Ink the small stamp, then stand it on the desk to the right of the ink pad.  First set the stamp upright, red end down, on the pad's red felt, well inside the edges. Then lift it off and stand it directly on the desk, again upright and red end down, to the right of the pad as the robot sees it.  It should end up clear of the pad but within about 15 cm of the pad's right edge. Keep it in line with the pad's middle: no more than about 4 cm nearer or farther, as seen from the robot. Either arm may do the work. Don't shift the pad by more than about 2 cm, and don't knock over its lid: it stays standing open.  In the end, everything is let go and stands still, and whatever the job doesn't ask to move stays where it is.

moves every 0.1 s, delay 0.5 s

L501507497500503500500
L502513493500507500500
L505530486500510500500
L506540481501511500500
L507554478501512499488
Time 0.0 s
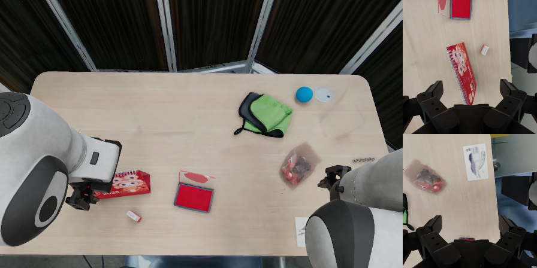C568 R570645264500600500483500402085e549563147 L444648282499600499486499401085e426563165

L506559478501512499488
L505562481501512499482
L505562487499513500491
L503536495498507500492
L502511502
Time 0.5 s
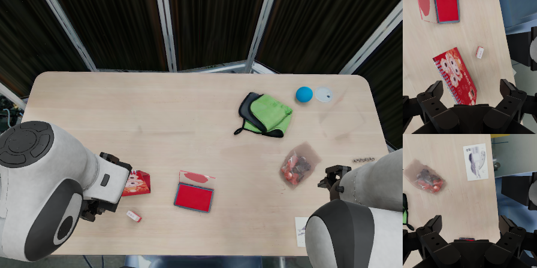C568 R570645264500600500483500402085e549563147 L446661276499600499471498404083e425564164

L500493503e492502496
L499497498e492503495
L500502498
hold
hold
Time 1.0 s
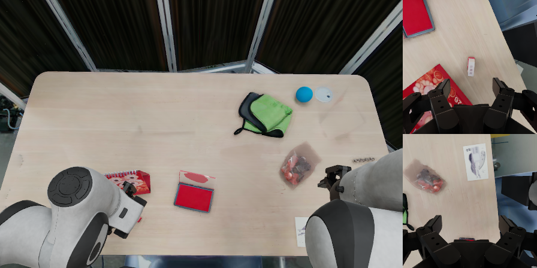C568 R570645264500600500483500402085e549563147 L448687268499600497454497411064e424560173

hold
L501507500498503502486
L501513500497507503486
L503525501496508504490
L503532502496508503500
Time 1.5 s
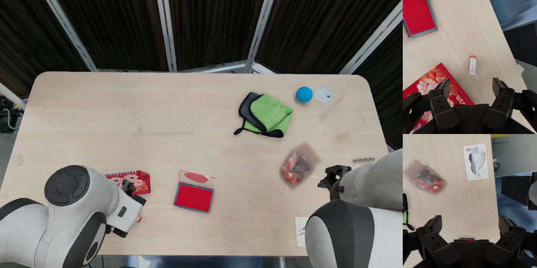C568 R570645264500600500483500402085e549563147 L448686268500600498454498411064e422560174

L503529502497505502500
L502520503
L501506502
hold
hold
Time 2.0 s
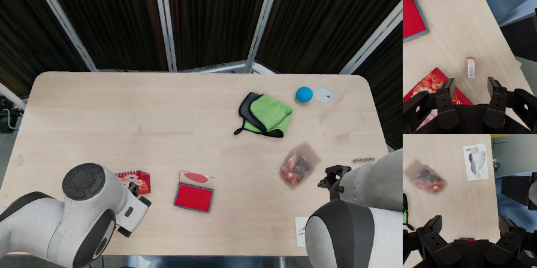C568 R570645264500600500483500402085e549563147 L449693268495600493447492416050e425557182

hold
L499506499
L498513499
L497524498
L497530499
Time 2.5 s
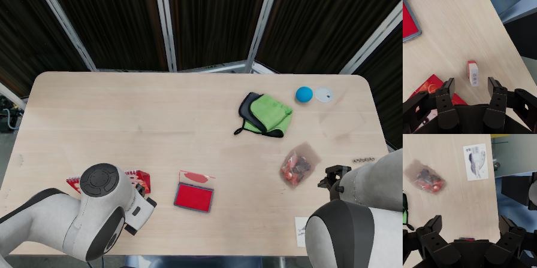C568 R570645264500600500483500402085e549563147 L450700269493599492444489418050e429555196

L498525499
L499516500
L499505501500500500460
L499502501500500500460
L499501501500500500460
L499501501500500500462
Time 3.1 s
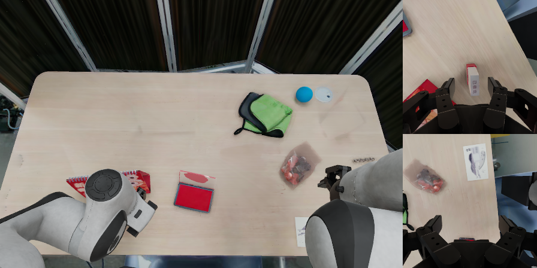C568 R570645264500600500483500402085e549563147 L449709267493599491444489418050e432555206

L499501500500500500471
L499501500500500500480
L499501500500500500487
L499501500500500500487
L499494500500500500487
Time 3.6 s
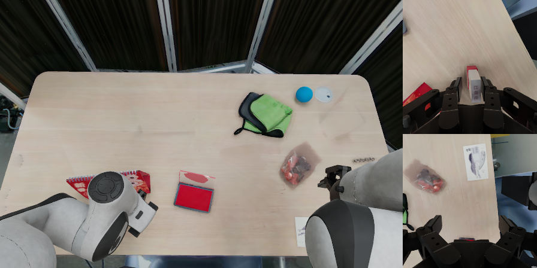C568 R570645264500600500483500402085e549563147 L449712268494599492444490418025e434555212

L499487500
L506474500
L513468500
L533474501500497499490
L547485502501493499490
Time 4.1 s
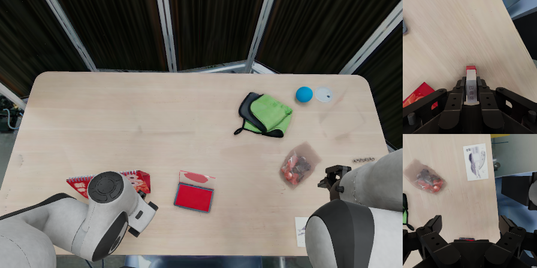C568 R570645264500600500483500402085e549563147 L449712268494599492445490417014e434555210

L560496506501491499490
L562500510502489499490
L560500521503487498490
L558501526503486498490
L549504527503488499490
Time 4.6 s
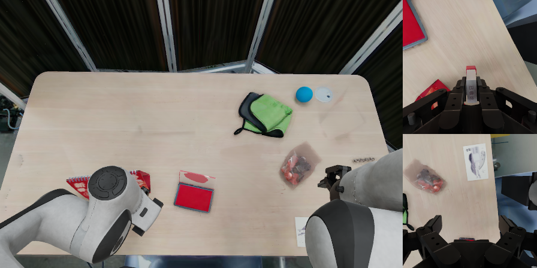C568 R570645264500600500483500402085e549563147 L460700269495600493448492415014e432555199

L542508524502489499490
L524512515502491499490
L511512508502494500490
L501507501
hold
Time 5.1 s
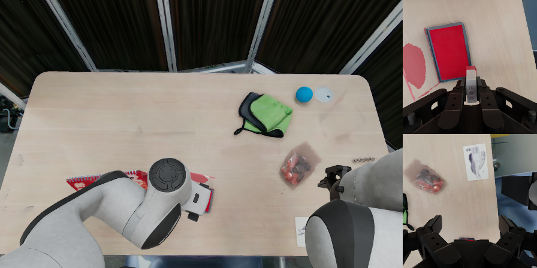C568 R570645264500600500483500402085e549563147 L487700277498600497467497406014e440556210

L501498501
hold
hold
hold
hold
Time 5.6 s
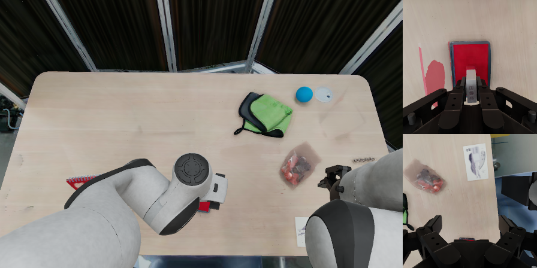C568 R570645264500600500483500402085e549563147 L496705282499600500478500402014e447558221

L500504499
L499510498
L499514499
L500514500
L500510501
L501508501
L500505501
L500505500
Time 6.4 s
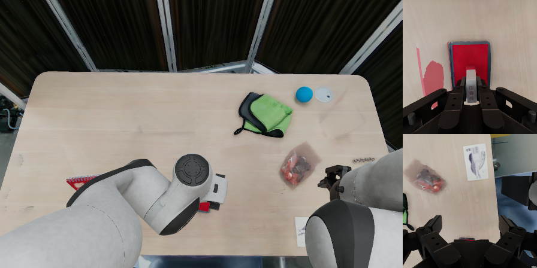C568 R570645264500600500483500402085e549563147 L496708281499600500478500402014e448559223

L500505500
L500505500
L500505500
L500505500
L500505500
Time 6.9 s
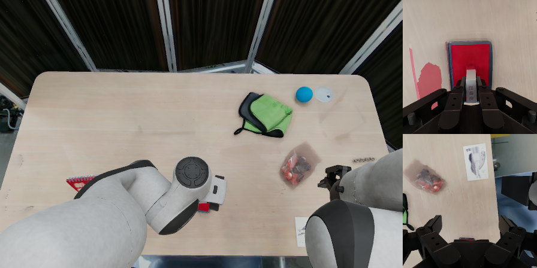C568 R570645264500600500483500402085e549563147 L496710282499600500478500402014e449560225

L500505500
L500505500
L500505500
L500505500
L500505500
L500505500
L500498500
L500492500
L507483499
L514476498
L533482496
L547491496
L557501495
L557505497
L543512499
L532517499
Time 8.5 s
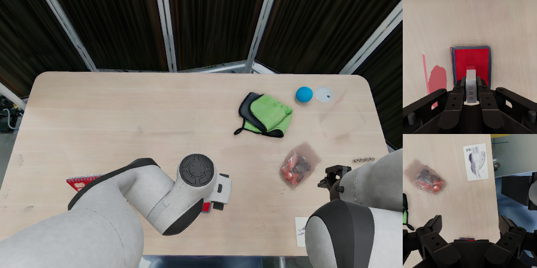C568 R570645264500600500483500402085e549563147 L501703281499600501478501402014e448559222

L514521500
L506520502
L500514502
L501511501
L502504500
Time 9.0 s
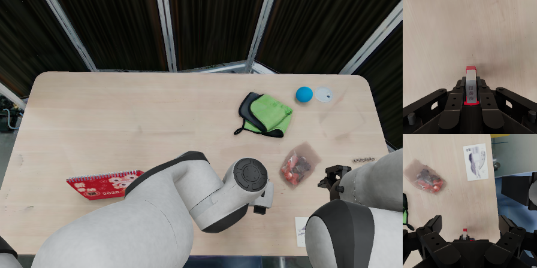C568 R570645264500600500483500402085e549563147 L527706278499600500478499402014e457563228

L501502501
hold
hold
hold
hold
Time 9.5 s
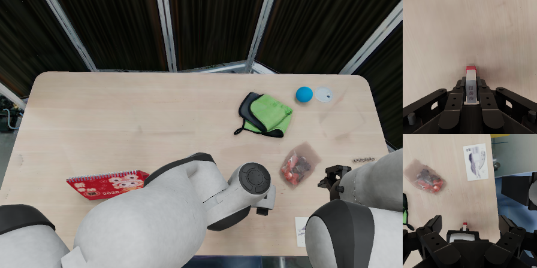C568 R570645264500600500483500402085e549563147 L529712278499600500478500402014e462567233

L500501500500500499536
L500500500500500499536
L500491500499500500535
L500481500499501500526
L500461499500500500540
L499450498500500500540
L498457497499500500536
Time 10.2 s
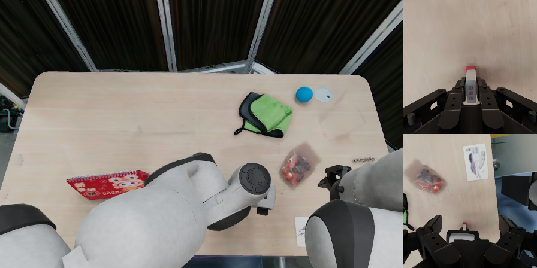C568 R570645264500600500483500402085e549563147 L529712279499600500478500402019e461567233

L499471497499500500528
L499492498499500500520
L500498498499500500512
hold
hold
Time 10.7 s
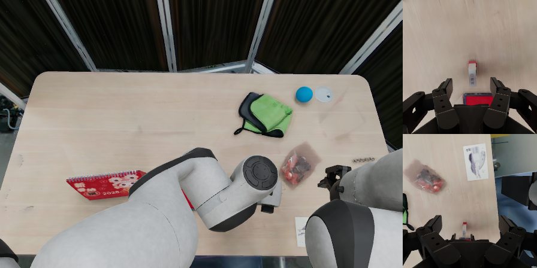C568 R570645264500600500483500402085e549563147 L529697279499600501478501402061e456562226

hold
hold
hold
hold
hold
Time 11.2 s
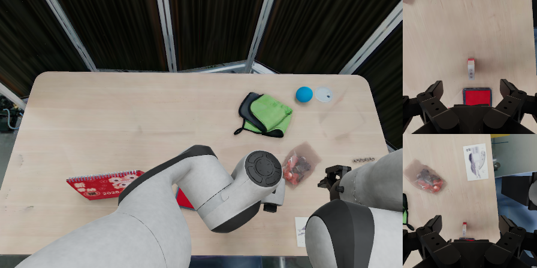C568 R570645264500600500483500402085e549563147 L529693279499600500478500402085e453560222

hold
hold
hold
hold
hold
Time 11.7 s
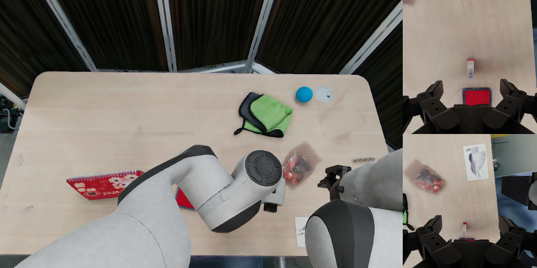C568 R570645264500600500483500402085e549563147 L529692279499600500478499402085e453560222

hold
hold
hold
hold
hold
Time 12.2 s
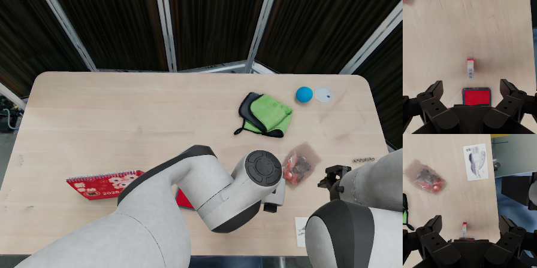C568 R570645264500600500483500402085e549563147 L529692278499600500478499402085e453560222

done
